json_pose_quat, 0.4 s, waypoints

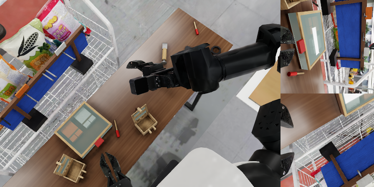R 481 -262 170, 72 10 -69, 64 -48 59, 50. L 363 14 69, 90 -35 -26, -36 -93 1, 9. Camera 169 43 1054, 24 -29 -93, -76 -65 0
{"right": {"position": [0.481, -0.262, 0.170], "rotation": [0.157, 0.782, 0.484, 0.360], "gripper": 0.050}, "left": {"position": [0.363, 0.014, 0.069], "rotation": [0.116, 0.780, -0.144, 0.597], "gripper": 0.009}}

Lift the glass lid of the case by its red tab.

{"right": {"position": [0.480, -0.343, 0.139], "rotation": [0.181, 0.630, 0.724, 0.217]}, "left": {"rotation": [0.116, 0.781, -0.144, 0.597], "gripper": 0.007}}
